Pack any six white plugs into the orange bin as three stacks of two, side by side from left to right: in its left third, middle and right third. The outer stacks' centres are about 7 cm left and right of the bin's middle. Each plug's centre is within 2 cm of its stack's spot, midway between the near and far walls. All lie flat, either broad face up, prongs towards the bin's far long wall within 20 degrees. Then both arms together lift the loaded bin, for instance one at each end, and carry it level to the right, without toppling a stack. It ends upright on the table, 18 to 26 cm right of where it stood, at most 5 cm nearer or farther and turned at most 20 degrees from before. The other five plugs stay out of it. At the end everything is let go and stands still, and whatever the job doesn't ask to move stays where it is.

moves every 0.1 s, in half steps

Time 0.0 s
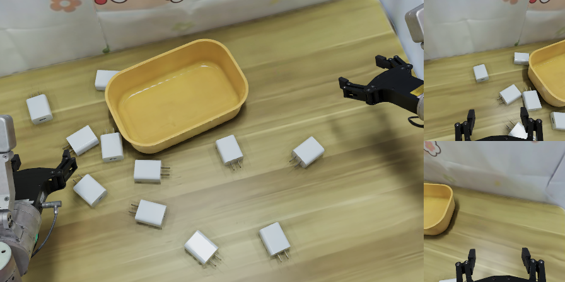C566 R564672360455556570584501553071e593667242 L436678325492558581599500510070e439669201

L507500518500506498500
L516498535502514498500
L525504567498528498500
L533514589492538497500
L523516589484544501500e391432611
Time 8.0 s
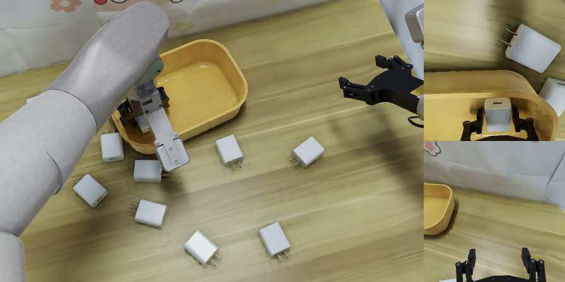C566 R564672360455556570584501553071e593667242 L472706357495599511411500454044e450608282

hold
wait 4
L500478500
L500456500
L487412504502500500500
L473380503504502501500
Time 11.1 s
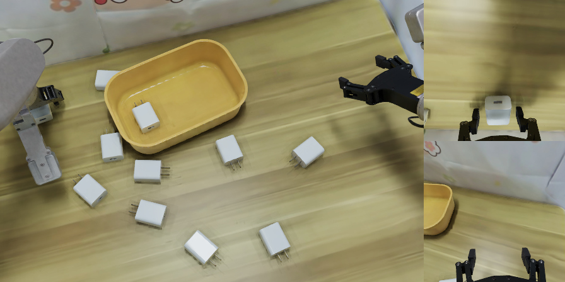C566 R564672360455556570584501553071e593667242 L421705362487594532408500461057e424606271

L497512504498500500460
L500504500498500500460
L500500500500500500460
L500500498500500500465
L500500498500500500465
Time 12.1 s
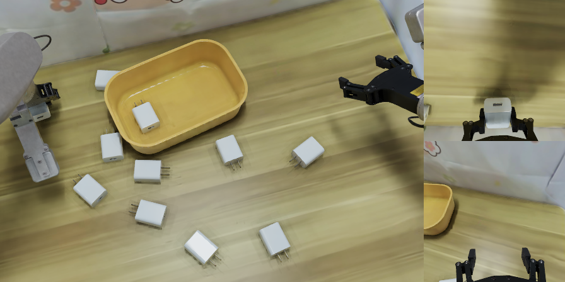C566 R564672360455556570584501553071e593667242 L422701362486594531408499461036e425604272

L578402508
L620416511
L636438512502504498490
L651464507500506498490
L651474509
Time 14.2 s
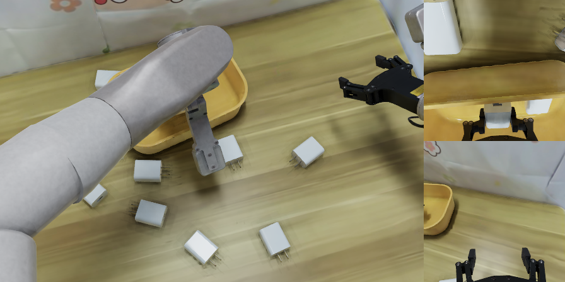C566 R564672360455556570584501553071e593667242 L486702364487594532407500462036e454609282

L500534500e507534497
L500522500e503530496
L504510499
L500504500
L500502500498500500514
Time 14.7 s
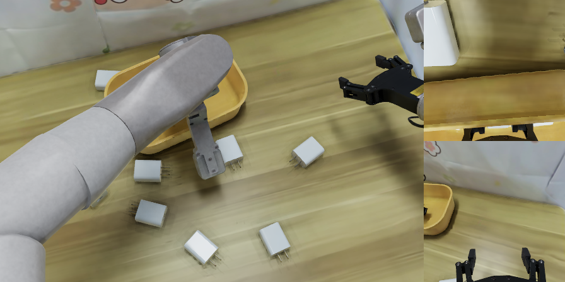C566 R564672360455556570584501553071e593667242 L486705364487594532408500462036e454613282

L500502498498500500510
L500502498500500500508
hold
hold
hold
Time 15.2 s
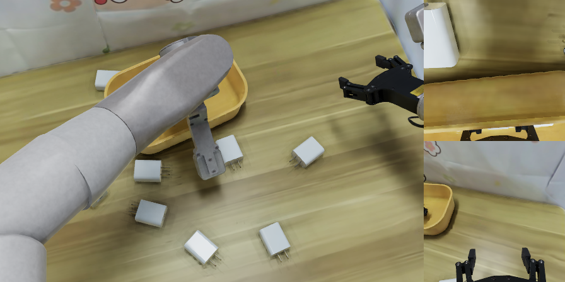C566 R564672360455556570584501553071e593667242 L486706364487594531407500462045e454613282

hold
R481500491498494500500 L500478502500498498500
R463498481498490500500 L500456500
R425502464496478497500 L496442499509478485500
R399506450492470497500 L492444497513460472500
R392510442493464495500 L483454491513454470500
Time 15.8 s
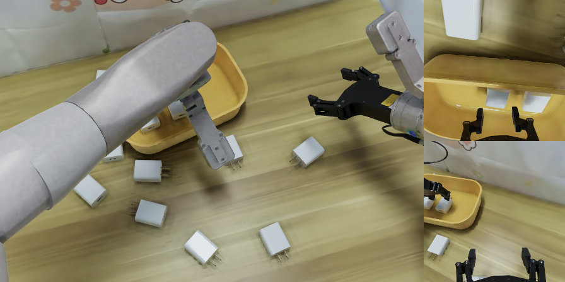C566 R548673352445559558574503567071e595667243 L484695364493593535418514445045e444609280

R394508445495462493500 L479462490515452472500
R398508445495460493500 L478470488513450474500
R402506446495458493500 L476472488513450474500
R409510449495456493500 L474478487510450475500
R413510450495454491500 L470480487508452477500
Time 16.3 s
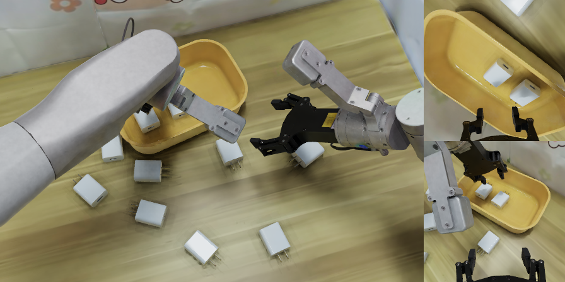C566 R522676337431565531544504590071e600664252 L477688361495590544457537418045e431610275

R419510451498452489500 L466482488506452479500
R425508452500450490500 L464482487505452481500
R435510454500446490500e522456591 L459484489504454480500
R443510457500444490500e519448599 L459486489502456478500
R459514466504444487500 L453486490502456478500
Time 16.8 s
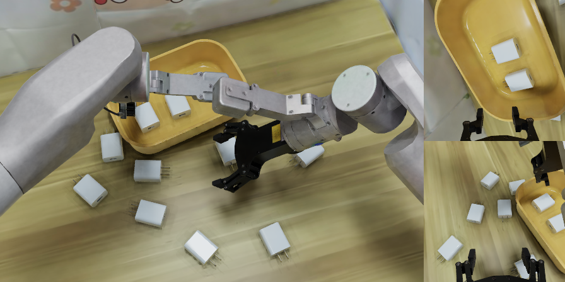C566 R504680322430571495497505600071e603655272 L467683359492589544503544410045e423613269

R462510465504442489500 L453488488500458478500
R471510466506440489500 L451490489498458475500
R475510467506440489500e485426595 L451490491501458474500
R489510472508440489487 L449492491501460472500
R503512482512438488487 L447494489501462472500
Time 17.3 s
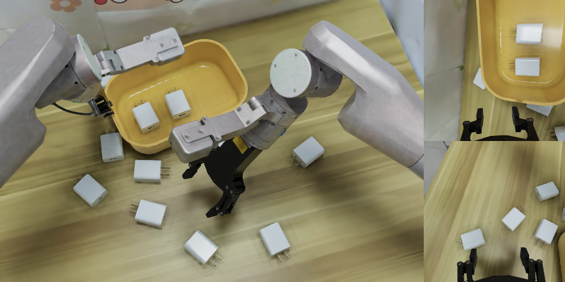C566 R498684310449577462445504583063e598640293 L454680356497591542545539420045e416619262

R513510484512438490491e475392585 L445496490503462470500
R518510489512438492500 L447496491504462468500
R527510495514438492500 L445500490506460467500
R530510491515438495500 L445500492508460465500
R538510493515438497500 L445504488511462463500
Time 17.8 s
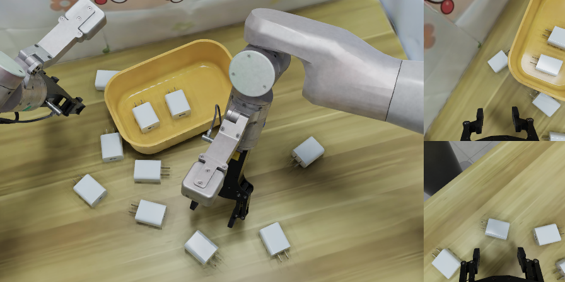C566 R504688304479583448408502540058e590617308 L440679355508587549579524444045e411631250

R544512492513440496500e459420527 L443506490512462466500
R550512495513440496500 L443510488514460466500
R554512493513440498500 L445512490517460464500
R558514494512442502500 L453518490518466469500e513556439
R563516491510442502500 L463520491517470475500e511546447
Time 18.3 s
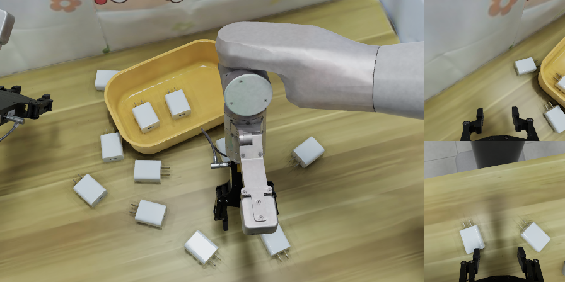C566 R518692301507588453401500486058e584605312 L426680354513575565597505476045e412646236

R556514494508450501500e497468504 L473522489509482485500
R549512497506458501500e500468502 L489522494504490491500
R535510500504472501500 L498512498503496496500
R521510498502484500500 L502506498
R510506500502494500500e496482501
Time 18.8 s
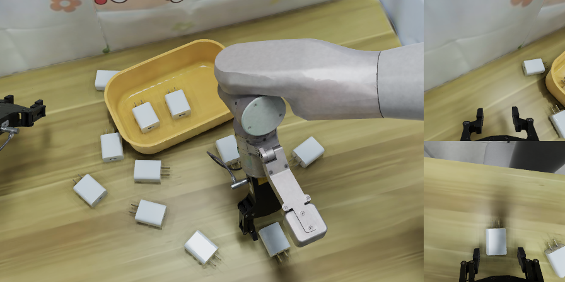C566 R527695300518590460408500460058e584601312 L423683353512572568598500483045e414650231

R504502499e494480501
R502496502
hold
hold
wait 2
R503516492
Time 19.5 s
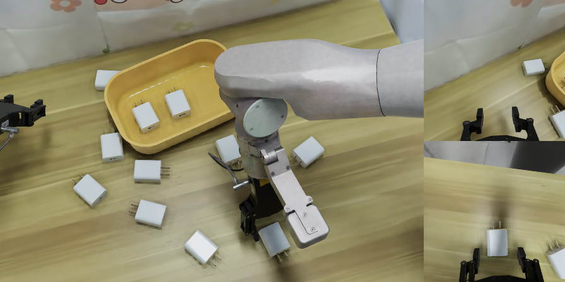C566 R527696300518590461408500460058e583599312 L423683353512572568598500483045e414650231

R509530485498498500500
R512546476
R513552474e484502501
R510540477e479488502
R509522494
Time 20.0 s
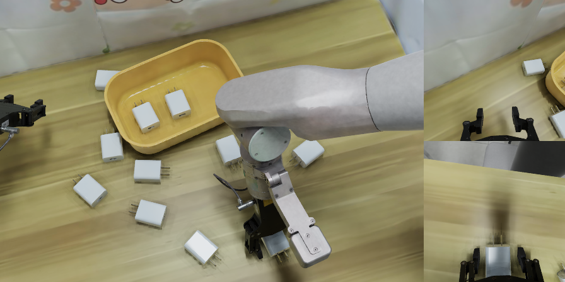C566 R530705295518589459409500459058e581600312 L423683353512572568598500483045e414650231

R502508500502498500460
R502504500502500500460
R502502498500500500460e492488501
R502502500500500500464e492488501
R502502500500500498464
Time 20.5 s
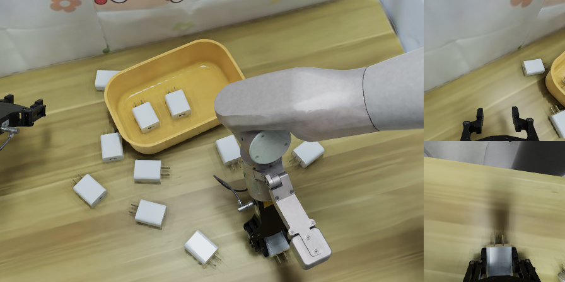C566 R530706295518590460409500459036e580599313 L423683353512572568598500483045e414650231

R502502500500500500464
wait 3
R499488506500506500490
R498474512500512500490
R488466532502534500490
R479466547502552500490
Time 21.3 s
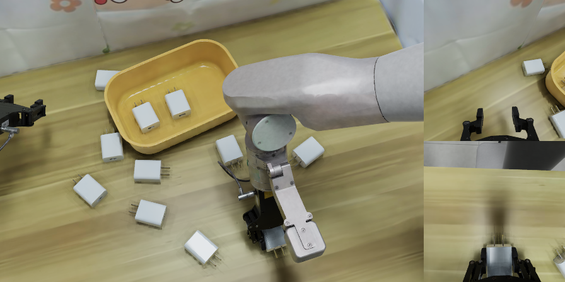C566 R528701298511589457403500475036e583596312 L423683353512572568598500483045e414650231

R479468559502560500490
R479472559502560500490e527478495
R479474559502560500490e525482494
R481476562502560498490
R481478560502560500490
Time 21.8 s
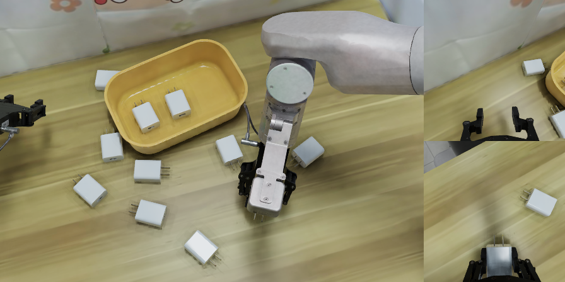C566 R522695311488590457404501529036e590592311 L423683353512572568598500483045e414650231

R477478559502560500490
R479480559502560500490
R477480559502560500490
R480480557502560502490
R480480555502560502490e534510490
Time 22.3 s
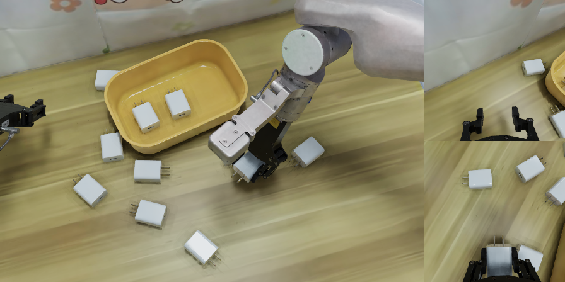C566 R517691326468590471434500575036e596592309 L423683353512572568598500483045e414650231

R480480553502560500490e532514490
R479484551500560502490
R479486549500560502490
R481486551500560500490
R479486549500558500490
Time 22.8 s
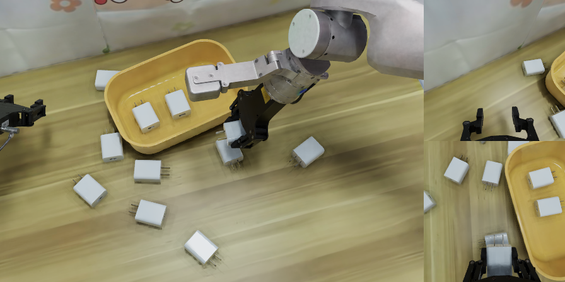C566 R511687340457590494484500599036e601595307 L423683353512572568598500483045e414650231

R479488549500558502490
R479490549500558502490e505544497
R481492547500558500490e498552500
R478494545498558502490
R476496542498558502490
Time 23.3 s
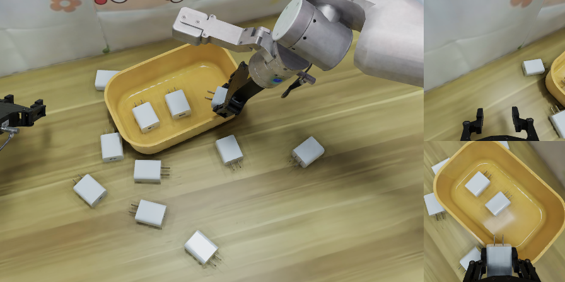C566 R507684355460590518539499592036e600604307 L423683353512572568598500483045e414650231

R476498544498558502490
R476502542498558502490
R476504544498558502490
R472506546500556502490
R475510540500548500490
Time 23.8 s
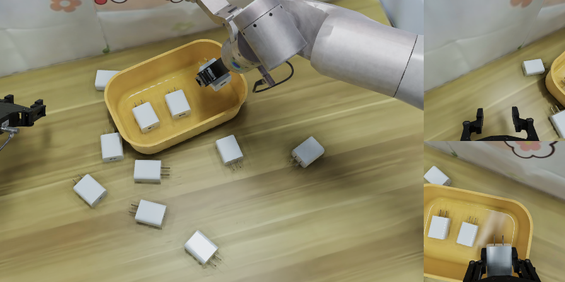C566 R503684368475590536581499559036e590614309 L423683353512572568598500483045e414650231

R476514530498540500490
R484516520500526502490
R488518510500514502490
R497514504500506500490
R498504500
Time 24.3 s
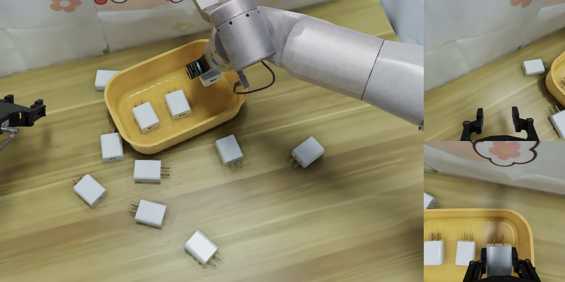C566 R500687372480590539590500545036e583618309 L423683353512572568598500483045e414650231

R498500500
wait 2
R500518498
R503536494
R506560491
R503572492
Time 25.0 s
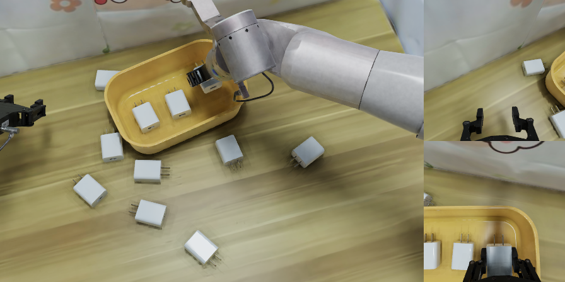C566 R501695371480589540590500544036e582620309 L423683353512572568598500483045e414650231

R503568494
R501556494
R501534496
R501522496e493518493
R498510500e495514495
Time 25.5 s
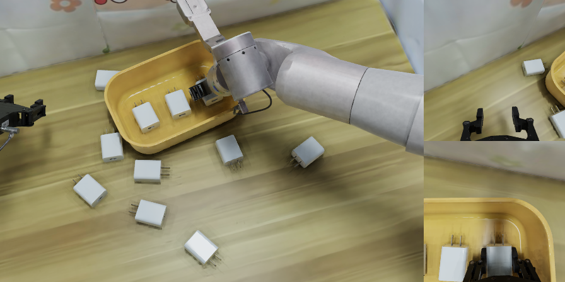C566 R501704371481590540590500544036e581625307 L423683353512572568598500483045e414650231

R499506496
R499504496498500500514
R500504498498500500509
R500504498498500500507
hold
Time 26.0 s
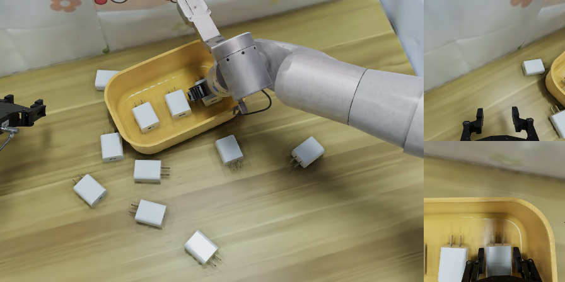C566 R501705371481590539590500544045e581625307 L423683353512572568598500483045e414650231

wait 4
R500476500
R500452500
R509414506497488506500
R519390507494478511500
R540404517489466514500
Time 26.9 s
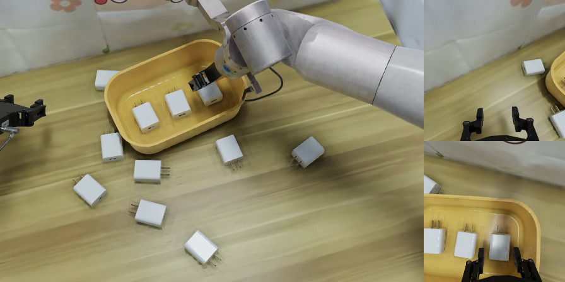C566 R502690368471591530583508556045e587619308 L423683353512572568598500483045e414650231

R549432513483454517500
R565458512481452515500
R568470506479448513500
R574478495478438508500e494416513
R585478489478428508500e473420517
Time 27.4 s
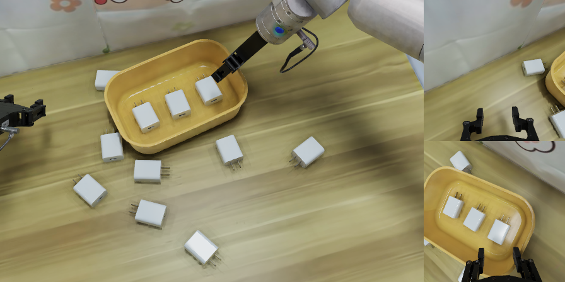C566 R510683368453588504555526579045e593608310 L423683353512572568598500483045e414650231

R599480479481418505500e463434516
R611484469484410501500e451454514
R621490457490408498513e464470510
R623498449496410497513e475480506
R604508452504426501509
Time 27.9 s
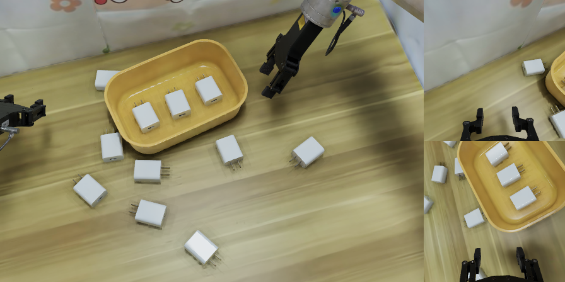C566 R529682359457585469496533594056e588601311 L423683353512572568598500483045e414650231

R574516460511444506500
R559518456516452515500
R557520451517456519500
R554524447516460523500
R551528444517462527500
